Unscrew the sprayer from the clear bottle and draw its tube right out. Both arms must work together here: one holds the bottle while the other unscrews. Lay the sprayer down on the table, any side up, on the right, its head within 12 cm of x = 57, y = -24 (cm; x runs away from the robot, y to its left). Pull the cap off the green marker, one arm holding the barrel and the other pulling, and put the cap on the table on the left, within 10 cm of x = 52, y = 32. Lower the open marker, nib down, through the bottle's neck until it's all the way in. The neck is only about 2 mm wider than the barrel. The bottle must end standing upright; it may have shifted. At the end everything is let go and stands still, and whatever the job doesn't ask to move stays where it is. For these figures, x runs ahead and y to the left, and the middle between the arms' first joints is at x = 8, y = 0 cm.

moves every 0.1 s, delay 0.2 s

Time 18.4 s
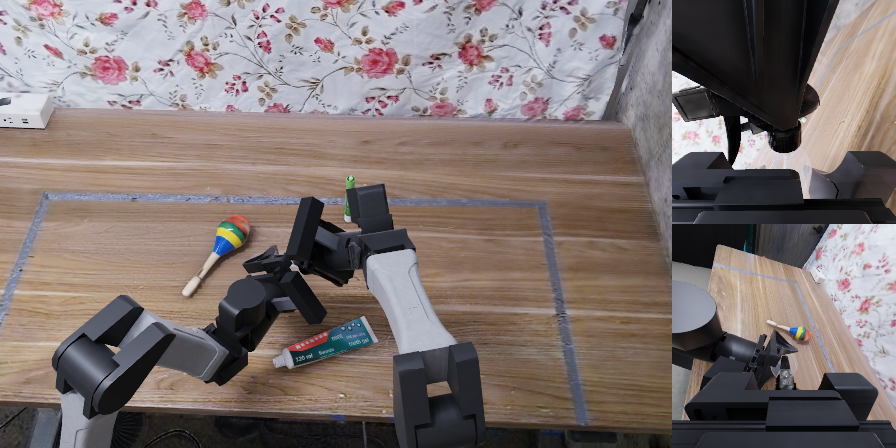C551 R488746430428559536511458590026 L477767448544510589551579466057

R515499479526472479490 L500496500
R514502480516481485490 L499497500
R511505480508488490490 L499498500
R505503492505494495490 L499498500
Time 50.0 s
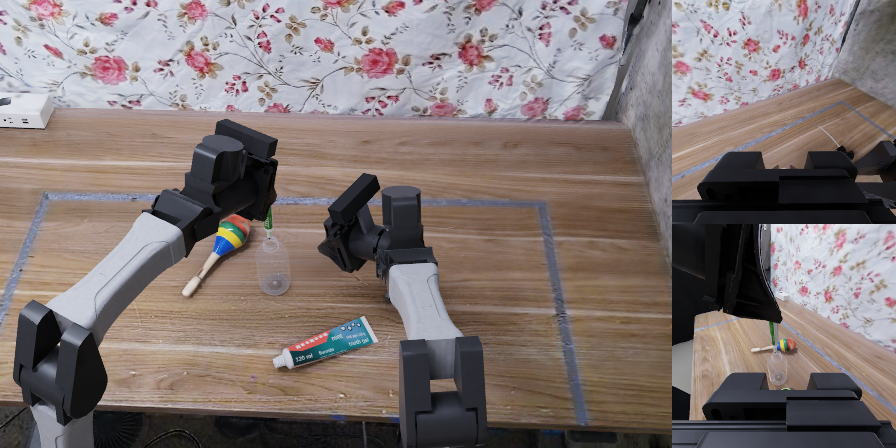C551 R492745439422532554557501582013 L474729454542545579588501452015

L500495501
L500495501
L500495501
L500495501
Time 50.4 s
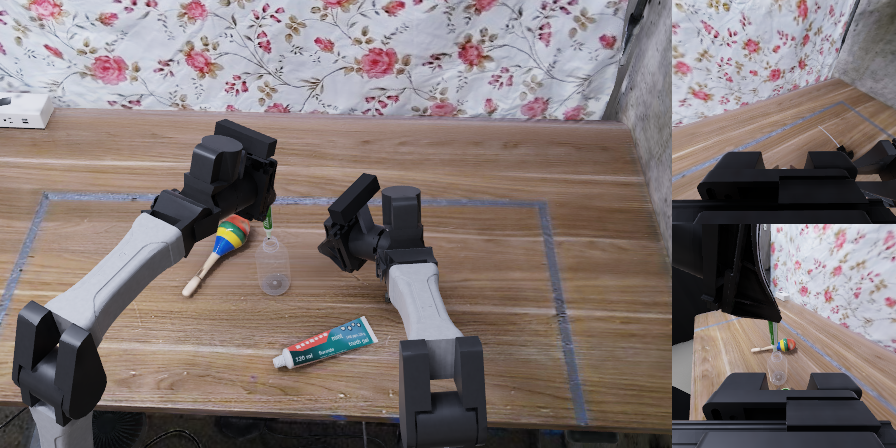C551 R492745439422532554557501582013 L474729454542545579588501452015

L500495501
L500495501
L500495501
L500495502
L501496502
L501497502
L501497502
L501497502
L501497502
L501497502
L501497502
L501497502
L500498501
hold
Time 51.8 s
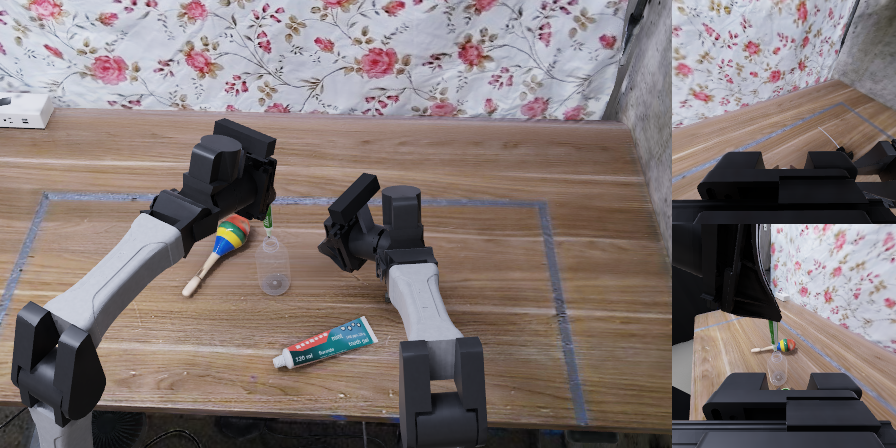C551 R492745439422532554557501582013 L474728454542544579588501452015

hold
L502501502501499498490
L503503503501498496490
L503506503501498496490
L502506503501498496490
L502509504502498496490
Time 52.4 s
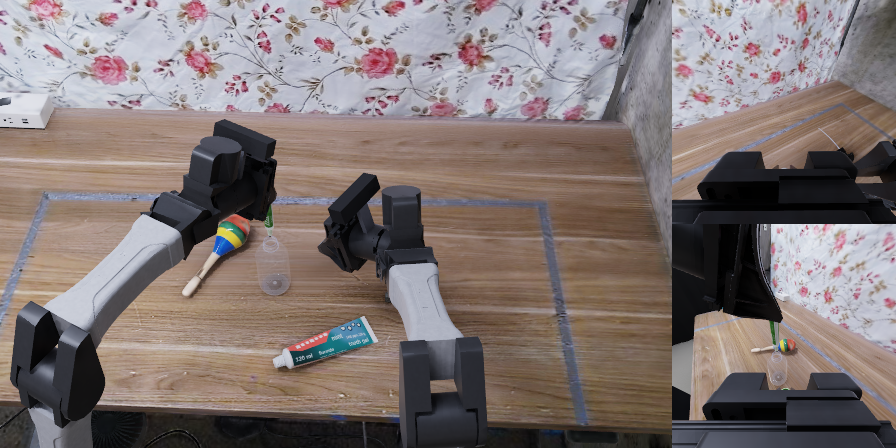C551 R492745439422532554557501582013 L474730454543543580588501452015

L503511504502498496490
L503516504502498496490
L503519504502499496490
L503534505499498497490
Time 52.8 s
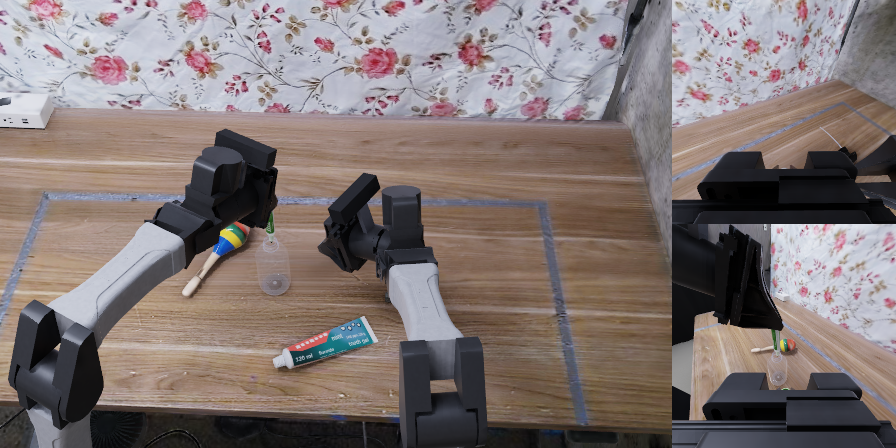C551 R492745439422532554557501582013 L474735455543542580588501452015

L505547507496498499490
L505544507497498499490
L505543507497498499490
L504546505496498499490
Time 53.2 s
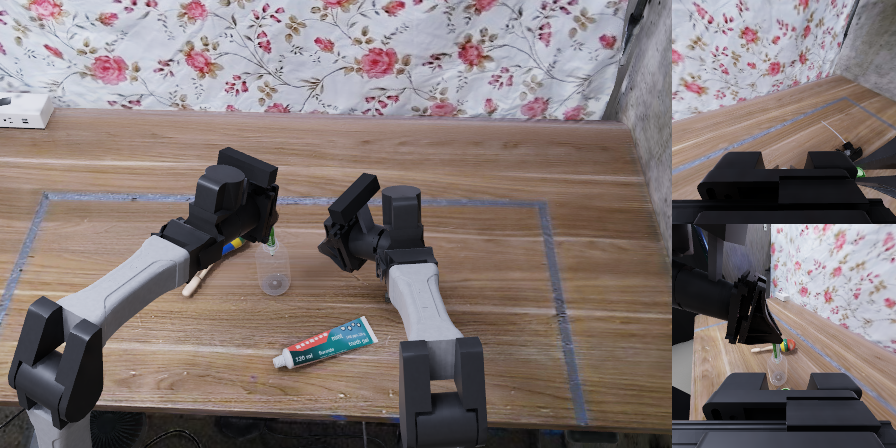C551 R492745439422532554557501582013 L474744454543542580588501452015

L503547505496498499490
L502545503495498500490
L502542502495498500490
L502536502494498500490
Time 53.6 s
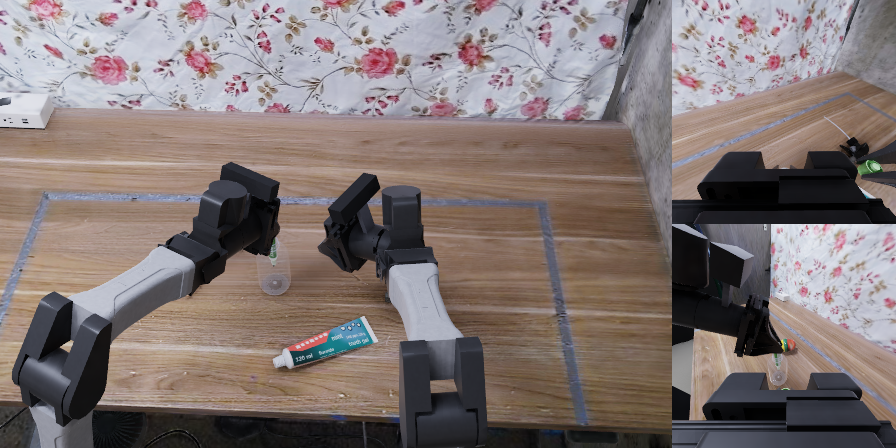C551 R492745439422532554557501582013 L474753454543543580588501452015

L501534501494498500490
L499522499495499501490
L498511498498500502490
L498511497497500502490
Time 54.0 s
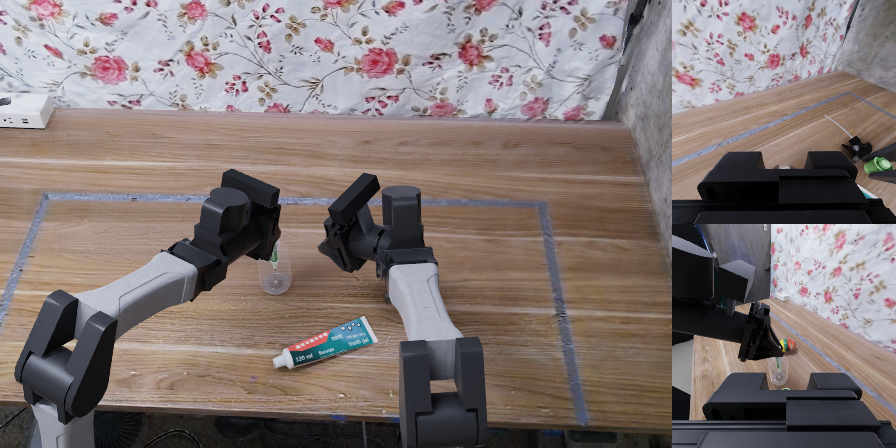C551 R492745439422532554557501582013 L474755455543541580588501452015

L498512497497500502490
L498512497497500502490
L498512497497500502490
L498512497496500502490
L498512497496500502490
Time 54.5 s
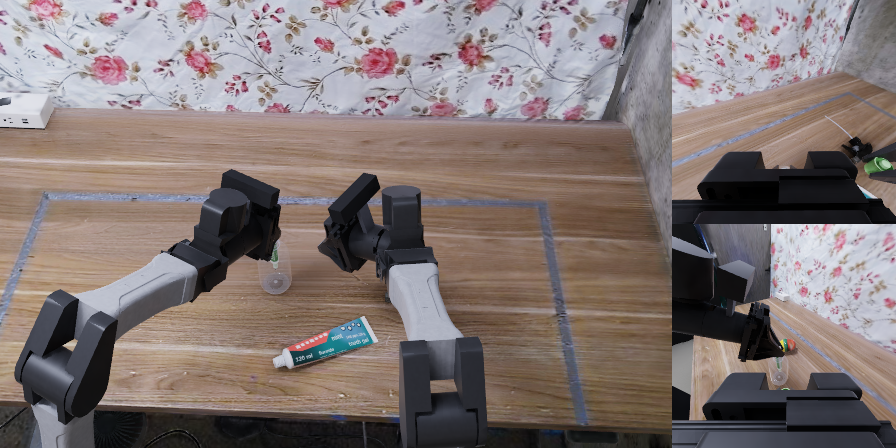C551 R492745439422532554557501582013 L474755455543541580588501452015

L498512497496500502490
L498512497496500502490
L498512497496500502490
L498512497496500502490
L498512497496500502490
L498512497497500502490
L498511497497500502490
L498511497497500502528
L498511497497500502528
L498511497497500502526
L499508499498500501505
L500504501
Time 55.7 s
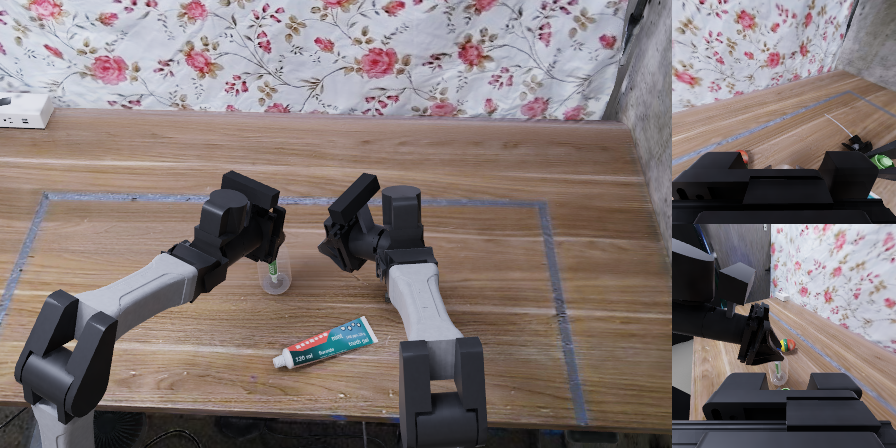C551 R492745439422532554557501582013 L474756454543543580588501452045

L500502502
L500502502
L500502502
L500502502
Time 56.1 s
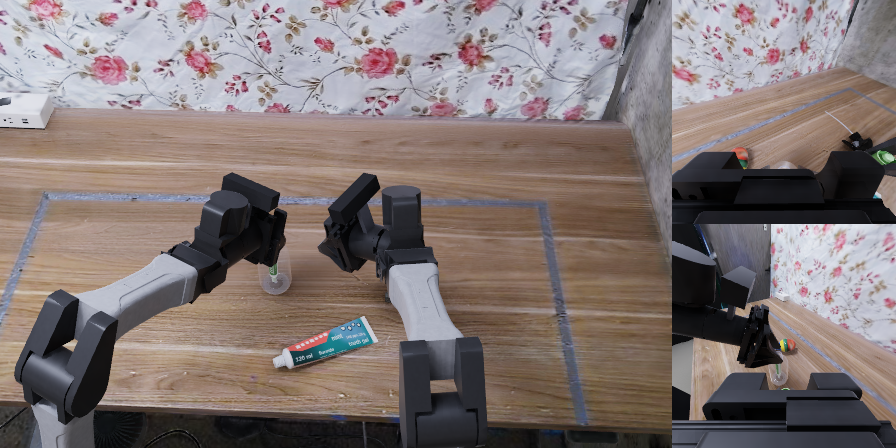C551 R492745439422532554557501582013 L474757453543544579588501452044

L498496498496500502500
L496491493492500504500
L492472492493499504500
L490450495497499501500
R490494506502503501490 L469453485498491500500
R480488513503507502490 L448461474498484500500
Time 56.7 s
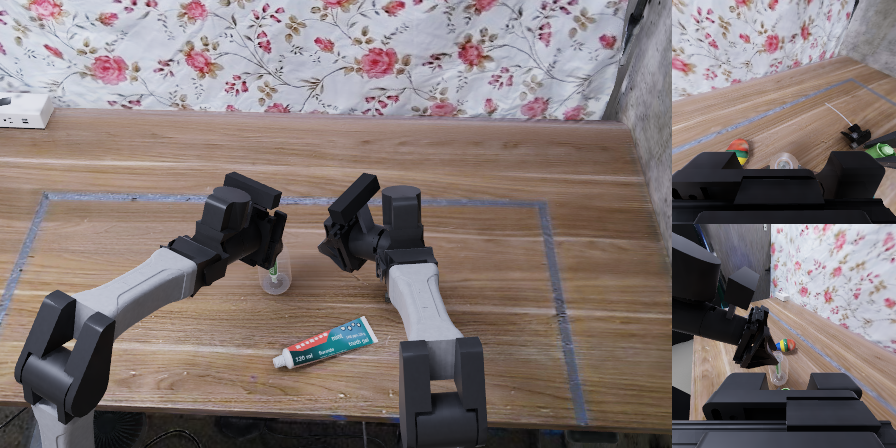C551 R492745439422532554557501582013 L472756451540553574588501452044

R456486515504509503490 L432468461497479500500
R438486515503510504490 L424477455496476500500
R426492514503509505490 L423484453495476501500
R422499516502509505490 L424486451494477501500
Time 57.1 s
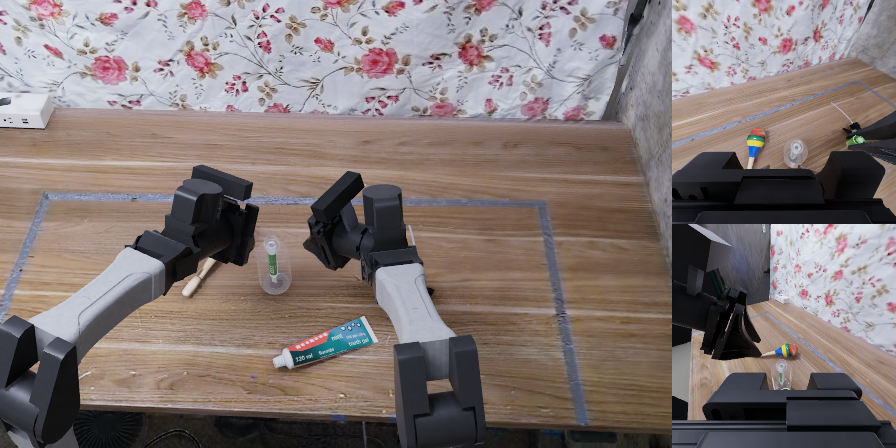C551 R479742439423530556558500581013 L455747441530556578593500464044

R424510519500510505490 L426486451494478501500
R425517520500510504490 L428486450495479501500
R426524518499510503490 L433486449495482501500
R426527517499509503490 L437488448494486501500
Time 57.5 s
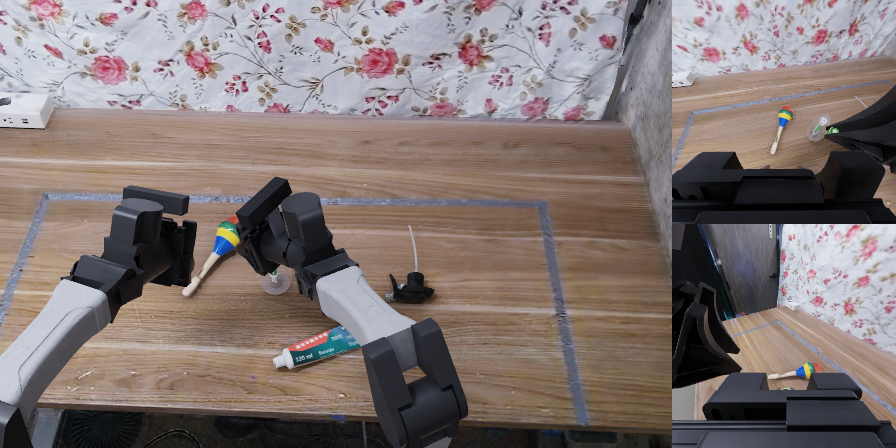C551 R451745437421529555558501582013 L431742427513560579599500483044

R426529516499509502490 L439479453497486500500
R426531515498509502490 L441472457500487500500
R427538512497508500490 L451473464501489500500
R429546509496507499490 L459474471502490500500
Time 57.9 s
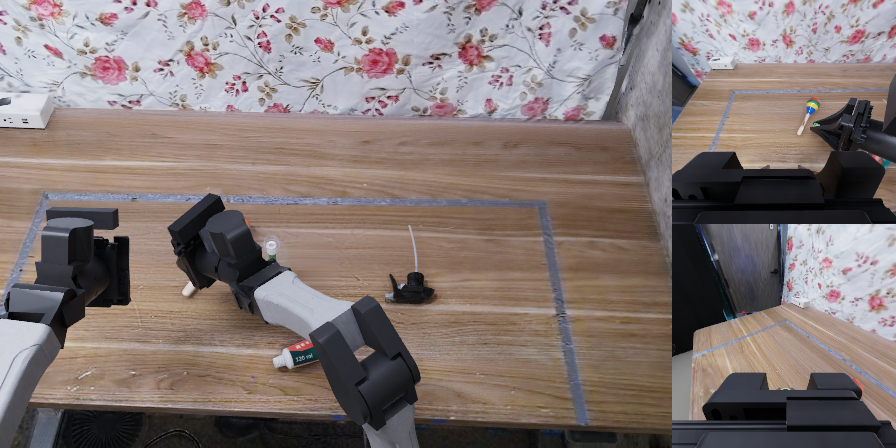C551 R425756437423531555559503581013 L408737413498562578600500503044

R435548510498505501490 L472475482504493500500
R441549511500504503490 L480476490505495501500
R460549510500504503490 L490481500508498501500
R472544509501504503490 L495483507510500502500
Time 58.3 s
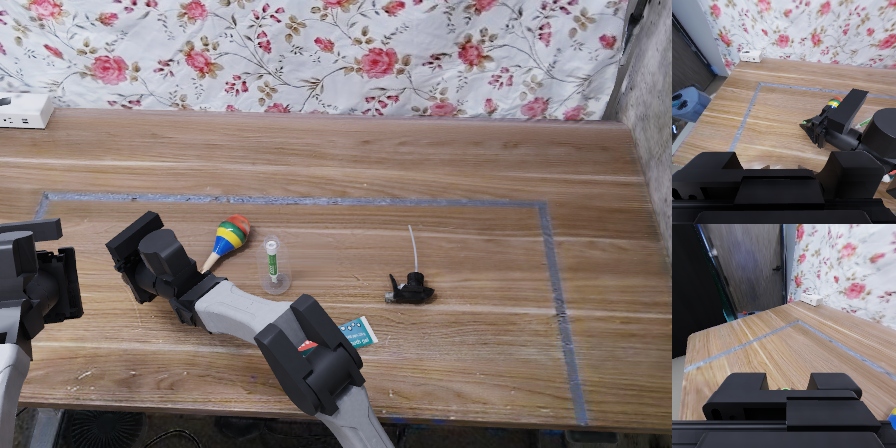C551 R401769436422531555558504581013 L395734406488563576599500515044

R484532508501504502490 L498484508510500502500
R488520511501504503490 L498485509509500502500
R491511510501503503490 L498486508508500502500
R492507509501503503490 L499486508507500501500
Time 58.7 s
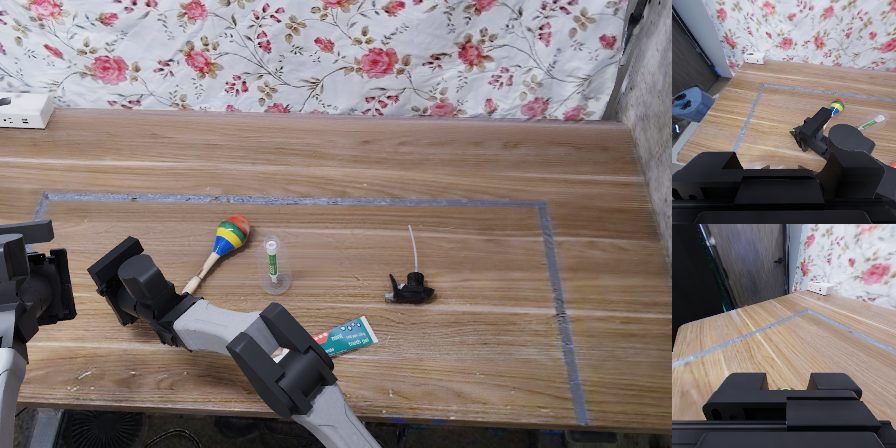C551 R395781436423533555559504581013 L394733406488562578599500516044

R500516511500503498490 L499486507507500501500
R508526513499503494490 L499487507507500501500
R509529511499503493490 L499487507507500501500
R509529508498503493490 L499487507507500501500
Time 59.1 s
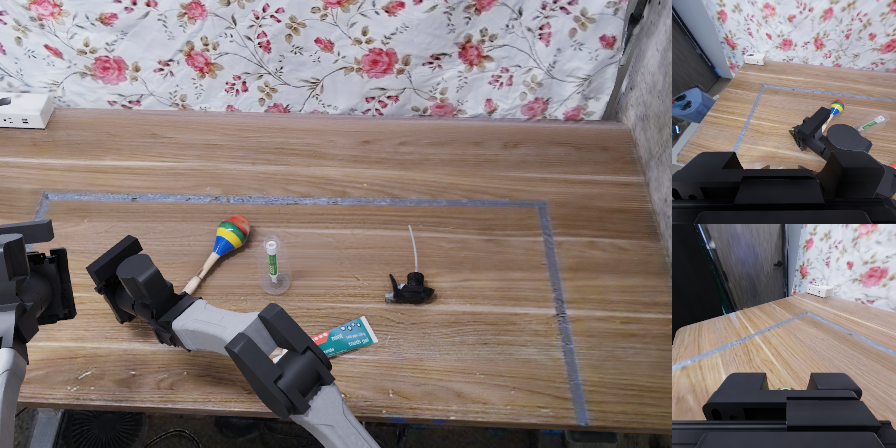C551 R394780437422530555559504581013 L394733406488561578599500516044

R508527508498503494490 L499487507507500501500
R508525508498503494490 L499487507507500501500
R507525508498503494490 L499488506506500501500
R507525508498503495490 L499491504505500501500
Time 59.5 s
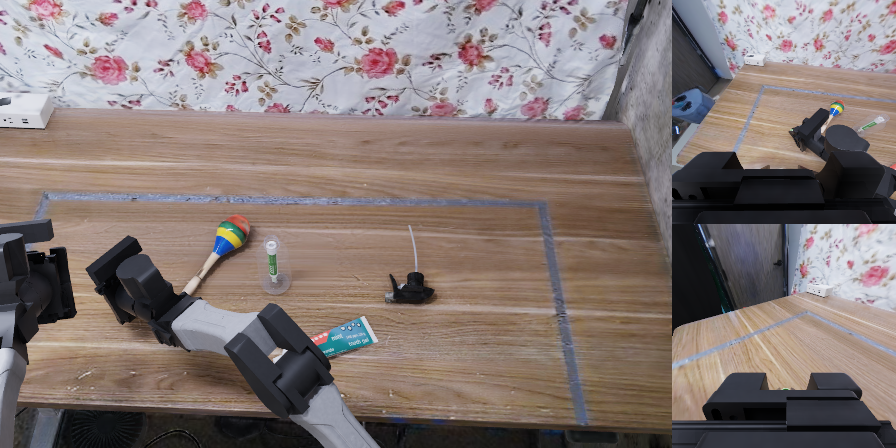C551 R394781437423531555559503581013 L394732407487560579599500515044

R507525508498503495490 L499494502
R507524508498503495490 L499496501
R507524508498503495490 L500498500
R507524508498503495490
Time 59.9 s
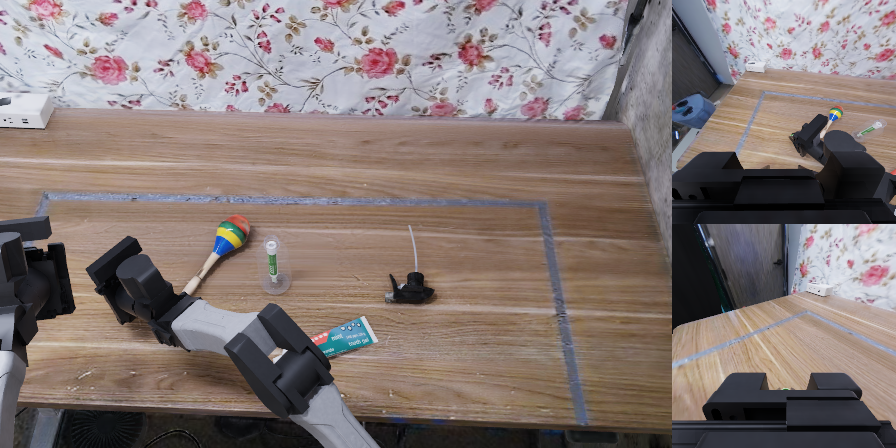C551 R394781437423531555559503581013 L394729408487557581599500515044

R507524508498503495490
R507524508498503495490
R507522506498502495490
R506516503499501496490
R502505502
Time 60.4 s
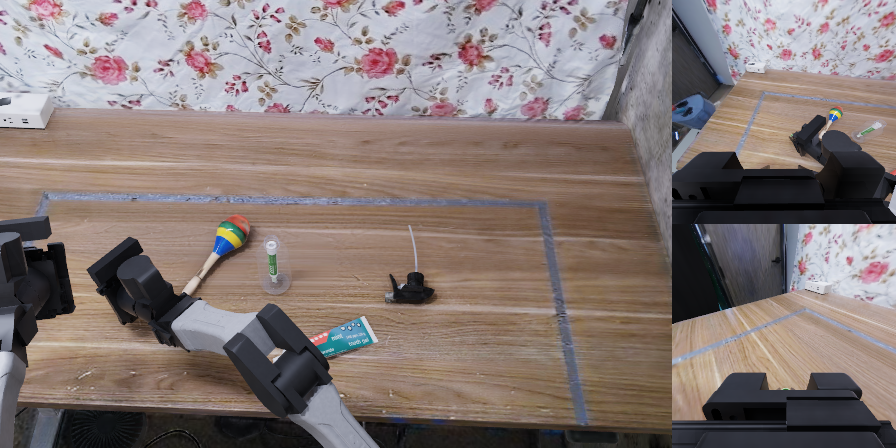C551 R395786438425534556561503580013 L394729408487556582599500515044

hold
hold
R500501501500500500522
R500501500500500500522
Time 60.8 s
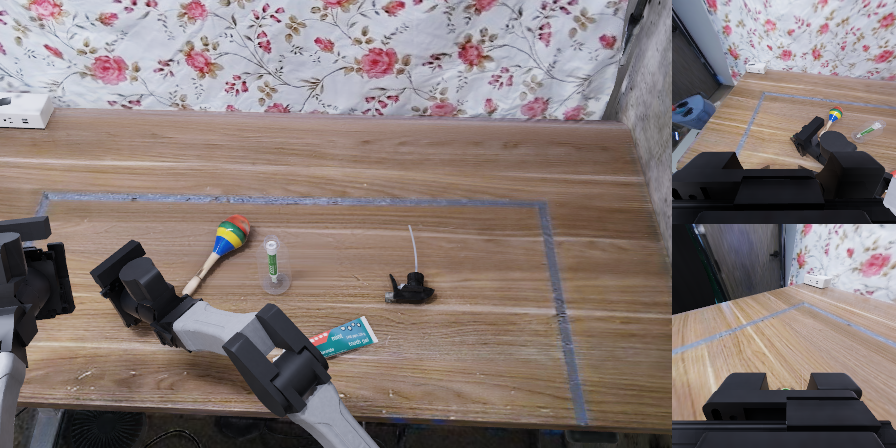C551 R396787439425535556561502579013 L394729408487556582599500515044

R500501500500500500520
hold
hold
hold
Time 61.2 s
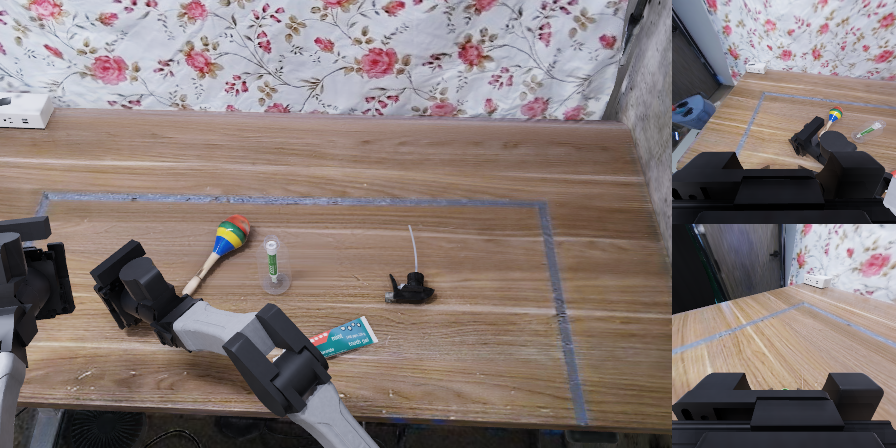C551 R396787439425535556561502579034 L394729408487556582599500515044

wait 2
R500480500501500501500
R500460500502500502500
R507453495501500501500
R513444490501500501500
R520431484502500502500
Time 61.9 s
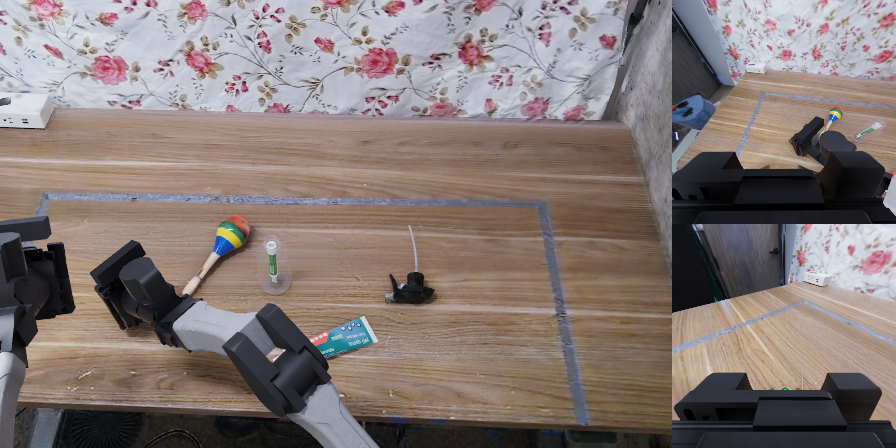C551 R397787438426538556561502579034 L394729408487556582599500515044

R524423480504500504500
R523428480504500505500
R521438482504500504500
R517455486503500503500
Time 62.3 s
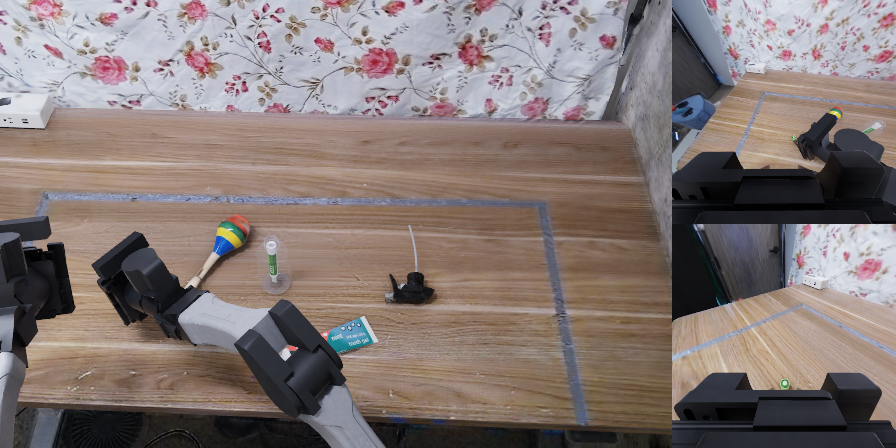C551 R403773433426538556561502579034 L394729408487556582599500515044

R514470488
R507487493
R501497498499500500500
R500495499
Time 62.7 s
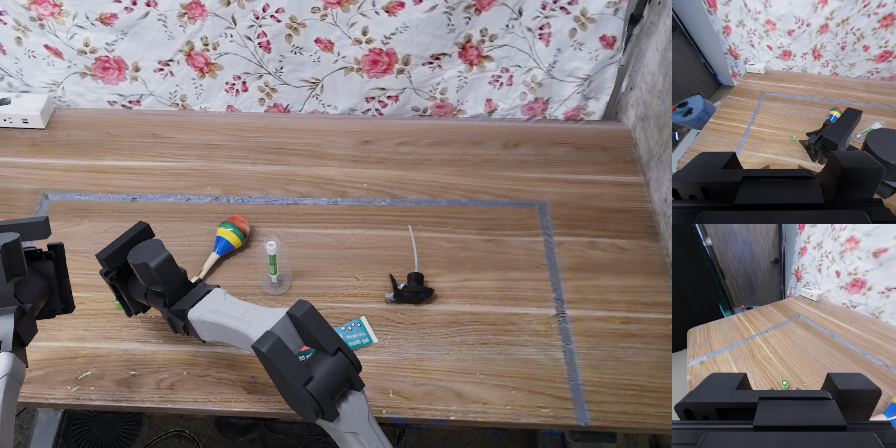C551 R405766431425536556561501579034 L394729408487556582599500515044

R500494499
R499493499
R499492499
R499492500
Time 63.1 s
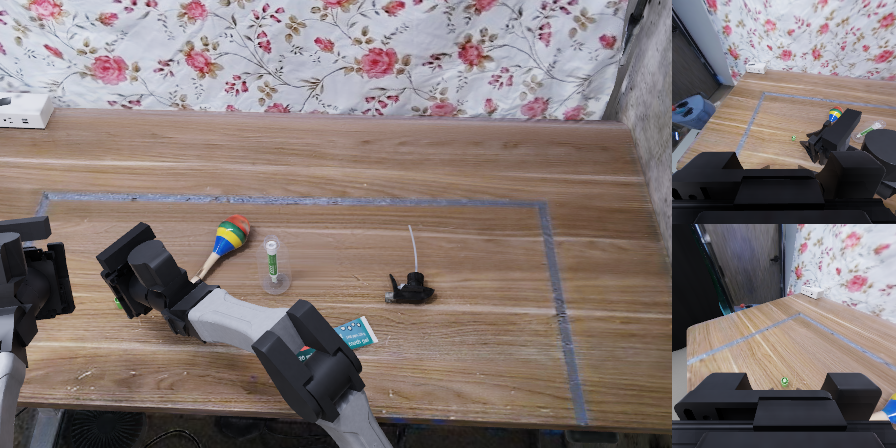C551 R406766431426537556561502579034 L394729408487556582599500515044

R499493500
R499493500
R499493500
R499493500
R499493500
R499493500
R500494499
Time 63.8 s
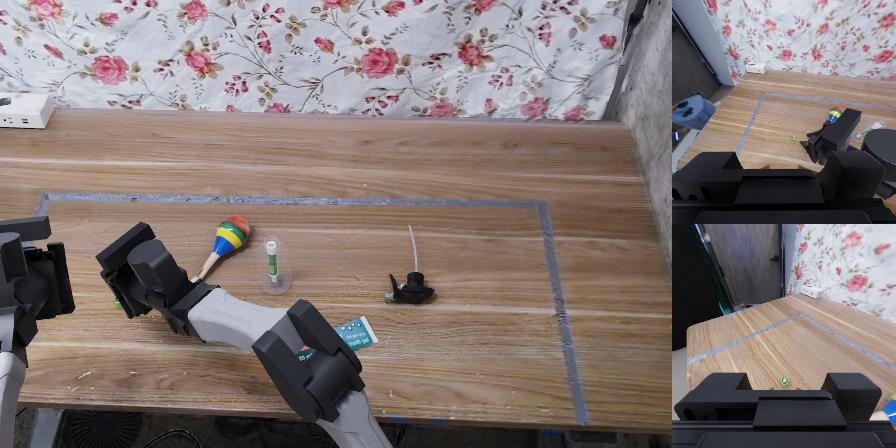C551 R405766431426536556561502579034 L394729408487556582599500515044

R500495499
R500495499
R500495499
R500495499
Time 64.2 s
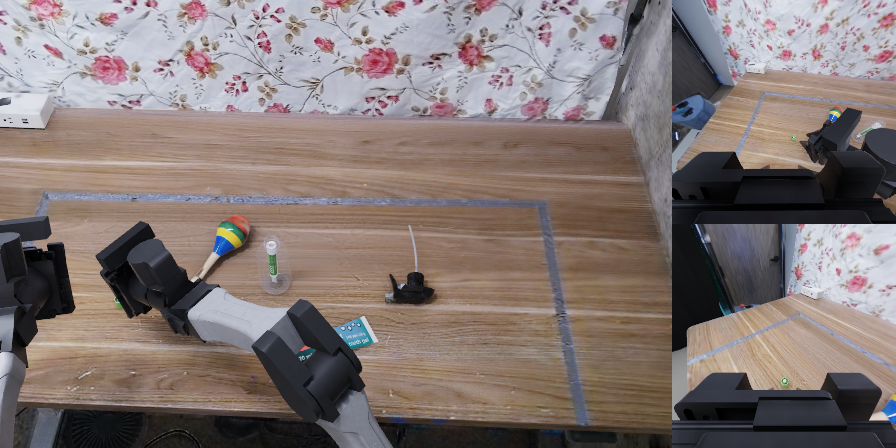C551 R405766431426536556561502579034 L394729408487556582599500515044

R500495499
R500495499
R500495499
R500495499
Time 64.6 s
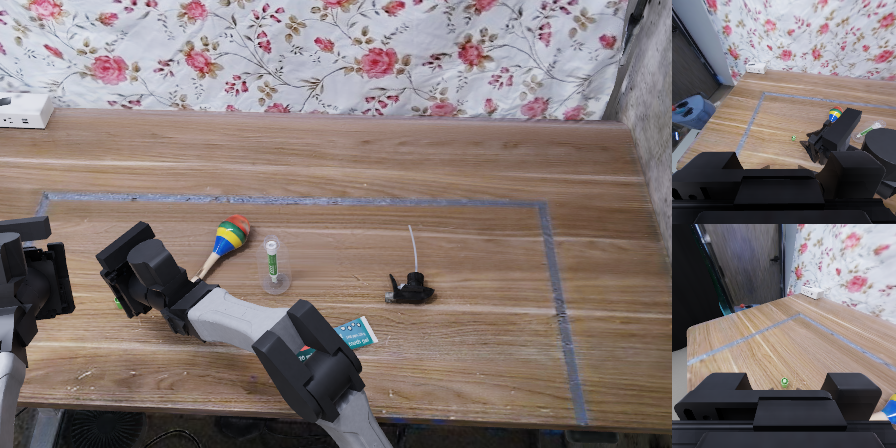C551 R405766431426536556561502579034 L394729408487556582599500515044

R500495499
R500495499
R500495499
R500495499
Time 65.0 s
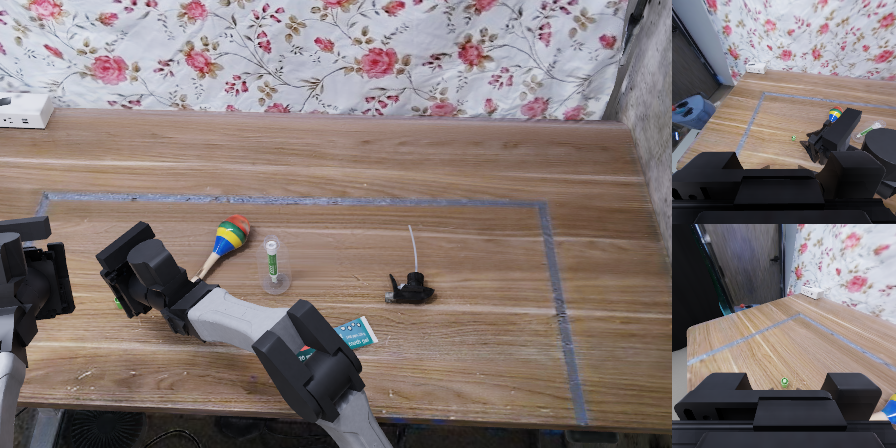C551 R405766431426536556561502579034 L394729408487556582599500515044

R500496499
R500496499
R500496500
R500496499
R500496500
R500496500
R500496500
R500496500
done
